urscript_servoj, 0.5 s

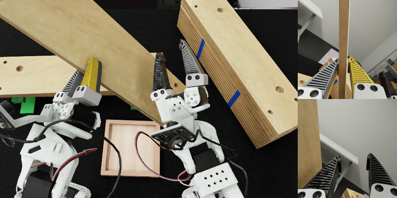R joints -21 -66 71 -24 -50, 207 -49 265, 88 33 33, 10 -82 56, 26. L joints 12 -86 55 25 -46, 171 54 272, 95 -29 12, -30 -70 65, 8. Camera -13 -6 573, 43 -3 -90, 0 -100 3
servoj([-0.3655, -1.1445, 1.2396, -0.4144, -0.8795]) # right
rq_move(196) # right
servoj([0.2025, -1.5079, 0.9632, 0.4330, -0.7997]) # left
rq_move(237) # left

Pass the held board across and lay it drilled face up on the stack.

servoj([-0.7331, -1.3874, 1.4868, -0.4357, -0.3308]) # right
rq_move(197) # right
servoj([0.1454, -1.3022, 1.1363, 0.1943, -0.2218]) # left
rq_move(255) # left
